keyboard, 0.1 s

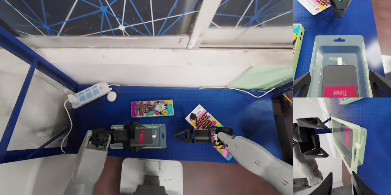R 106 697 20, -96 28 1, 28 96 0, 26. L -46 686 17, 80 60 1, 1 0 -100, 83. Camera 776, -4 96 29, 100 4 0

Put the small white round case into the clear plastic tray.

L> f1 x1
